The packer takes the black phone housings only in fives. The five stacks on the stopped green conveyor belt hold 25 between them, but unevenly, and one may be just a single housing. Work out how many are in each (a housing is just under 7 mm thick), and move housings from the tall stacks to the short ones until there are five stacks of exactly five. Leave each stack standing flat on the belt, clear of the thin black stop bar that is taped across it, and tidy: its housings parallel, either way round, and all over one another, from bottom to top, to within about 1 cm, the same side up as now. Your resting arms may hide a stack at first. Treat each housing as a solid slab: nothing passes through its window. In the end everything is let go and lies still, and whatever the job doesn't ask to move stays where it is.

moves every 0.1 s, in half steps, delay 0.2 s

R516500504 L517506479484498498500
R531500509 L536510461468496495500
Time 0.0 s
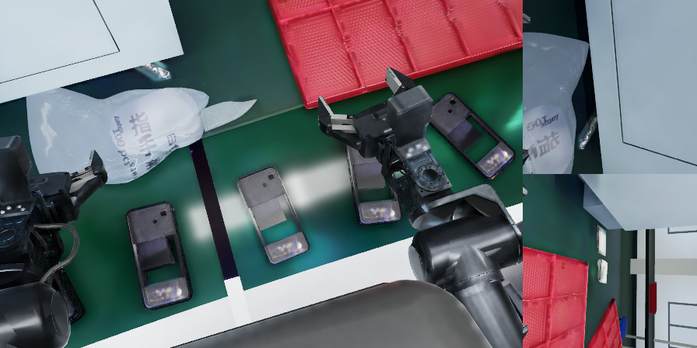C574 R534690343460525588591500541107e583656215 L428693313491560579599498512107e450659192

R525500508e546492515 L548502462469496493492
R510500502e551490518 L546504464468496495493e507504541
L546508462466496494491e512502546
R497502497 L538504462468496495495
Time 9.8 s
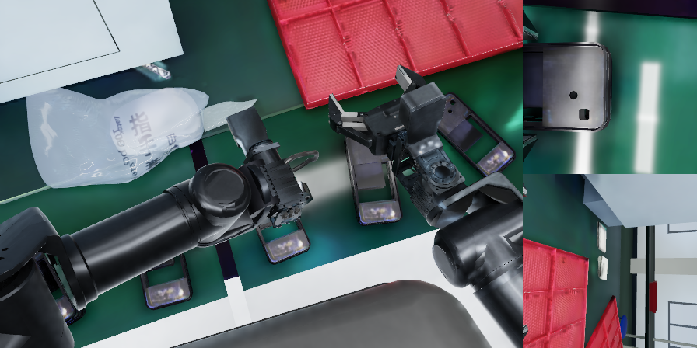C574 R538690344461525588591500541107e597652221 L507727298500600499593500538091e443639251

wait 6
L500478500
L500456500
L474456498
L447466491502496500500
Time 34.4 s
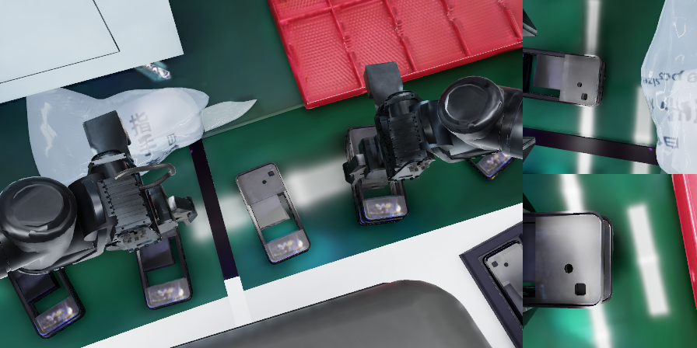C574 R549723313500600500599500513082e609624278 L463704286500600499593500537092e400614240

R500502500500500500505
R499500498
hold
hold
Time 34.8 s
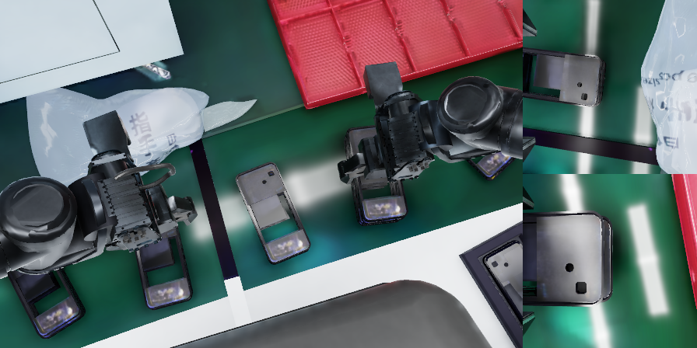C574 R549724313500600500599500513092e609624278 L463704286500600499593500537092e400614240

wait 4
R500494500500500500496
R500490500
R501490502500500500460
R501494504500500500462
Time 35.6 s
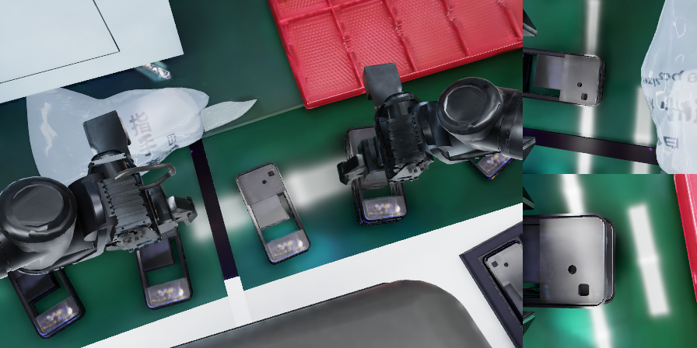C574 R549723312500600500599500513084e609624278 L463704286500600499593500537092e400614240

R499496504500500500474
R500498502500500500479
R500498502500500500479
R500498502500500500479
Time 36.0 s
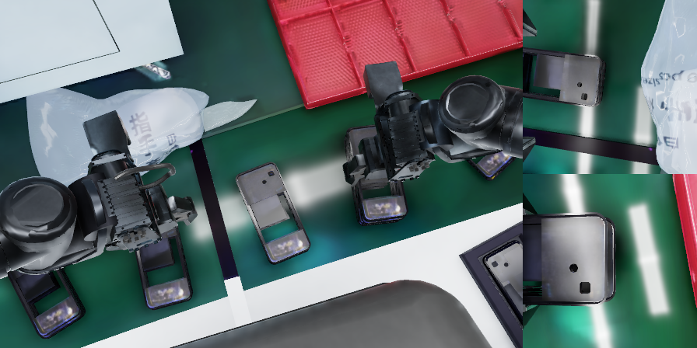C574 R549722312500600499599500513073e610622278 L463704286500600499593500537092e400614240

R500478502
R500458502
R528464511501490502490
R557480518502480500490
R573486523500478498490
R571494523500480498490
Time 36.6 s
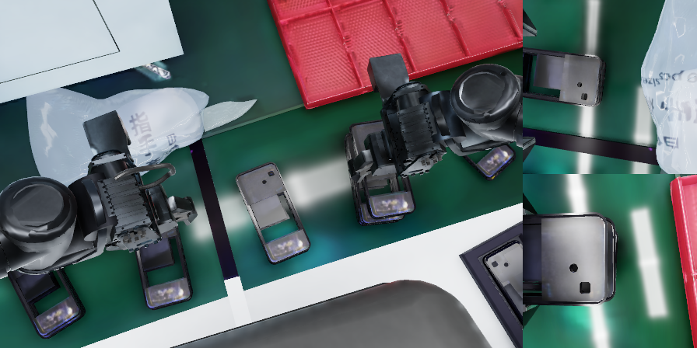C574 R554716313499600499598501521073e613619278 L463704286500600499593500537092e400614240

R574500526502480499490
R573504521500480498490
R573506521500480498490
R571508521500478500490
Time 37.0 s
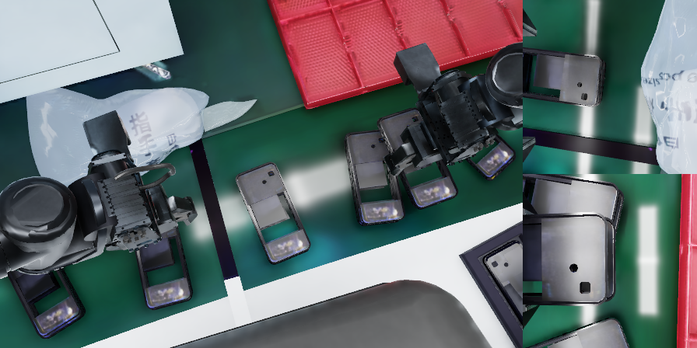C574 R570716318500600499592501539073e617613278 L463704286500600499593500537092e400614240

R572506519500480498490
R572506519500480498490
R564508517500482498490
R554508513500486498490e511498490
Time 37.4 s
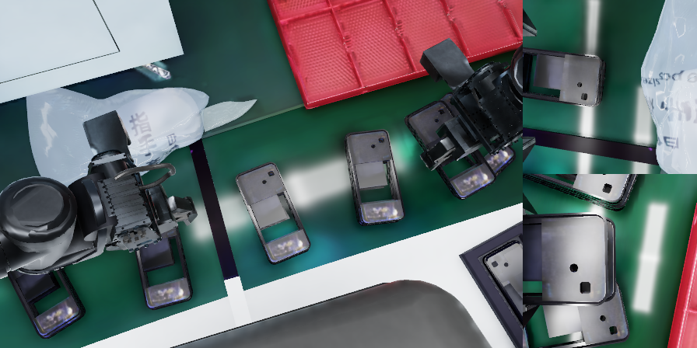C574 R583718321499600499585501552073e618611278 L463704286500600499593500537092e400614240

R543506510500488500490e509500490
R528506503500494500490
R524504502500494498490
R522504503500492500490
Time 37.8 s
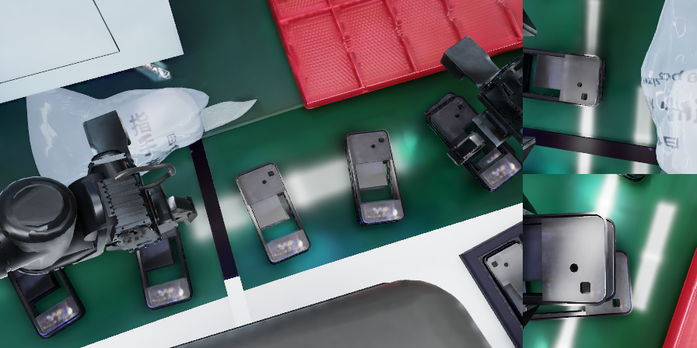C574 R591719324500600500581500559073e620610277 L463704286500600499593500537092e400614240

R519504505500494500490
R518502504500496500490
R518502504500496500490
R517502506500496498490
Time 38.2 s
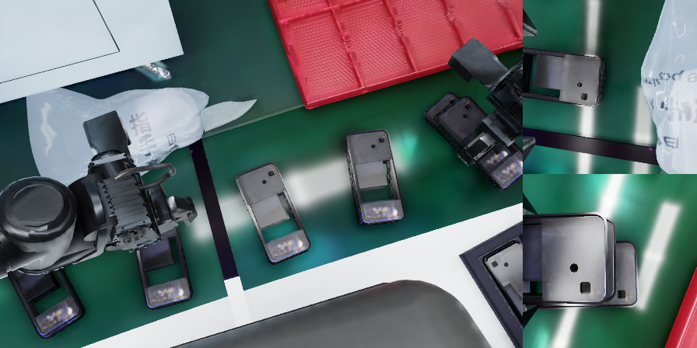C574 R595720324500600499578501563073e621609277 L463704286500600499593500537092e400614240

R517502506500496498490
R513502505500496500490
R508502502
R504500501
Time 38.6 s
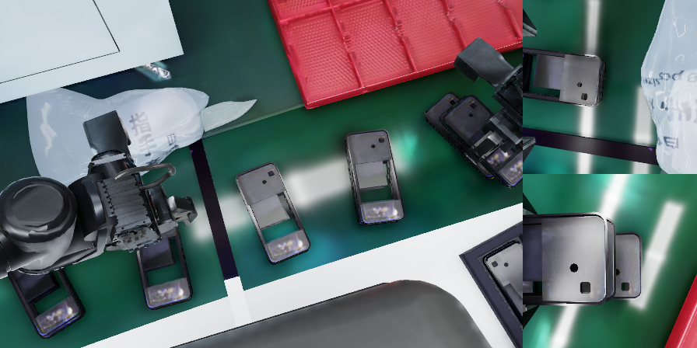C574 R598720325500600499576500565073e621609277 L463704286500600499593500537092e400614240

hold
hold
R495508513
R486514525
R478516526
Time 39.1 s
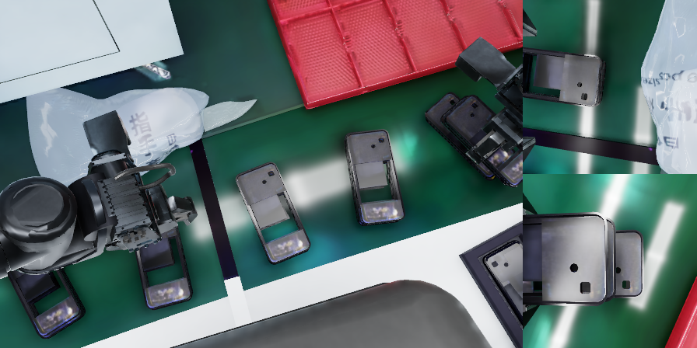C574 R598721326501600499576500565073e620610277 L463704286500600499593500537092e400614240

R483510519
R489512512
R491512510
R492514506
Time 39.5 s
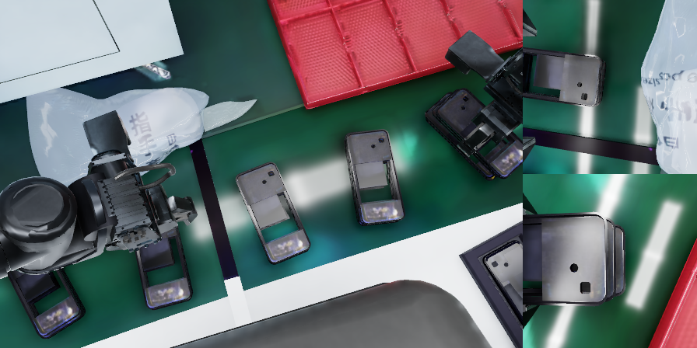C574 R595723330500600499576500565073e616612280 L463704286500600499593500537092e400614240

R494512507
R494512507
R495512503
R496512501
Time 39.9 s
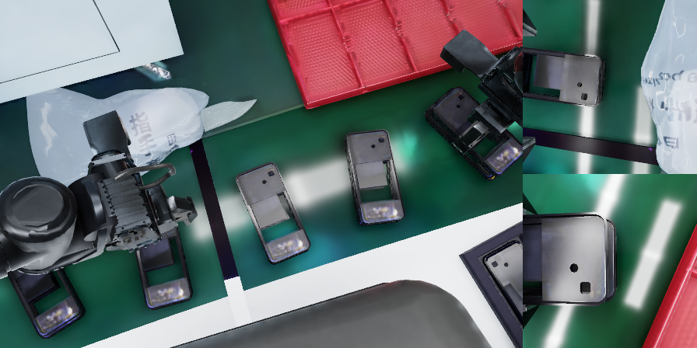C574 R594726332500600499576500565073e614614281 L463704286500600499593500537092e400614240

R498508500500500500520
R499504498500500500520
R499502498500500500516
R499502498500500500505
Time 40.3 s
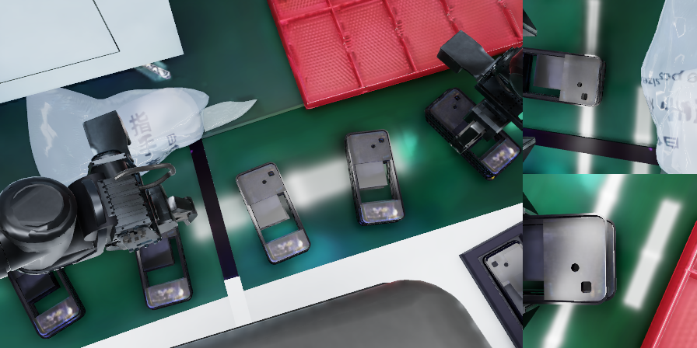C574 R594727332501600500576500565088e613615282 L463704286500600499593500537092e400614240

hold
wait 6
R500478500
R500458500
R503426507
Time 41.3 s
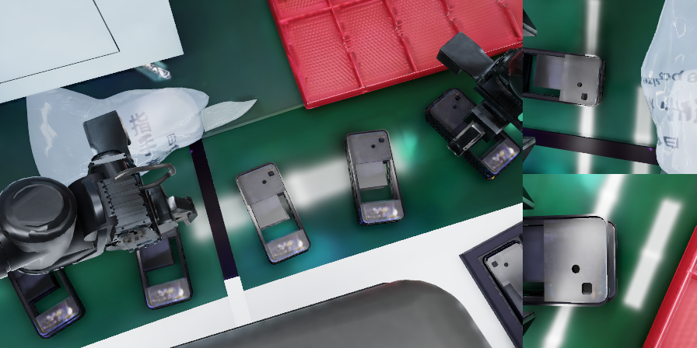C574 R594725331500600499576500565092e615612281 L463704286500600499593500537092e400614240

R503406507
R502424509
R502450509
R501476502
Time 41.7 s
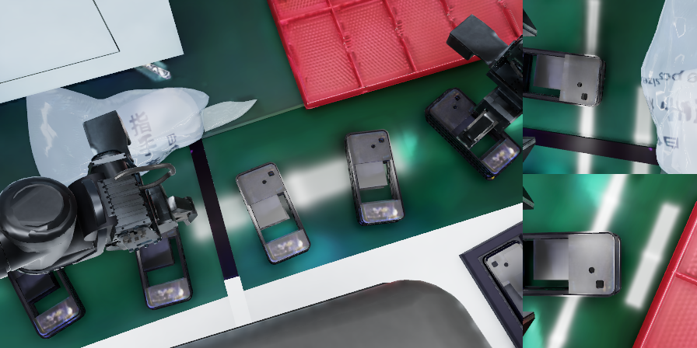C574 R594710332500600499576500565092e619607280 L463704286500600499593500537092e400614240

R501490504
hold
hold
hold
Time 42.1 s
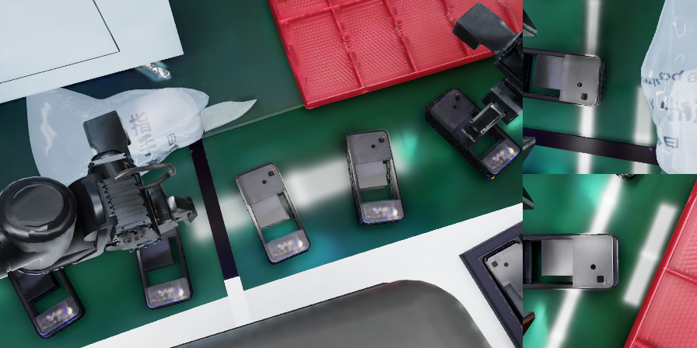C574 R594708332500600500576500565092e620605279 L463704286500600499593500537092e400614240

hold
hold
hold
hold
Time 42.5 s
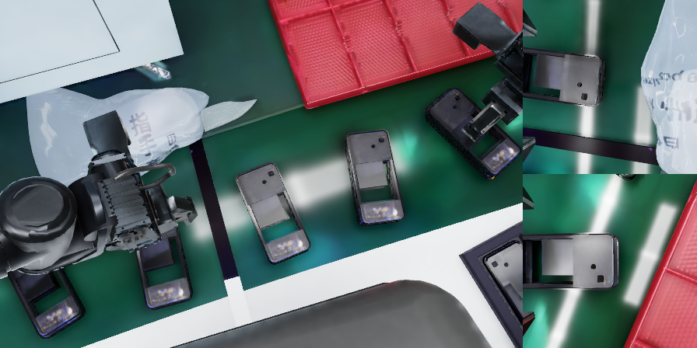C574 R594708332500600500576500565092e620605279 L463704286500600499593500537092e400614240

hold
hold
hold
hold
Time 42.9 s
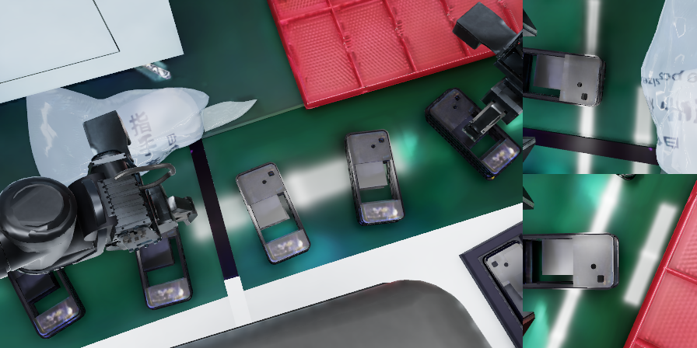C574 R594708332500600500576500565092e620605279 L463704286500600499593500537092e400614240

hold
hold
hold
hold
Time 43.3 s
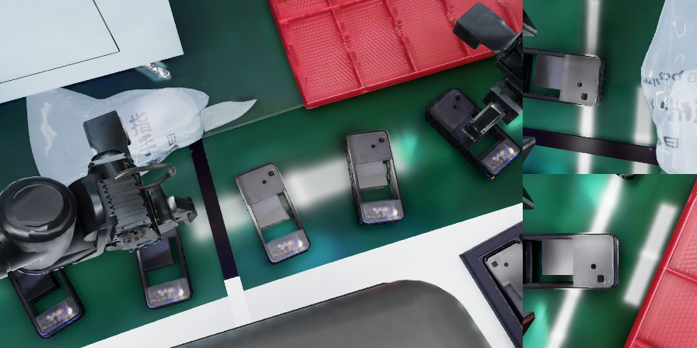C574 R594708332500600500576500565092e620605279 L463704286500600499593500537092e400614240

done
